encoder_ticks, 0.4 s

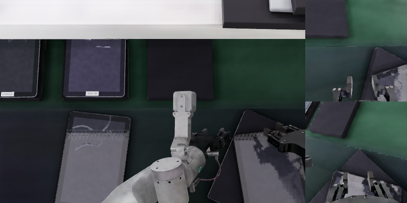R joints -1 84 -40 -113 87 5 7, 380 -242 88, 59 54 -59, 40 -84 -37, 35. L joints -15 12 55 -109 -82 24 63, 375 -93 88, 55 -43 -72, -9 -88 46, 35. Camera 132 53 1098, 31 -1 -95, -2 -100 0
2034,3003,1588,766,3033,2102,2129,35,1879,2185,2670,804,1110,2322,2767,35

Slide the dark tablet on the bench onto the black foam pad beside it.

1969,3113,1538,768,3057,1966,2221,34,1932,2152,2700,780,1147,2318,2799,34
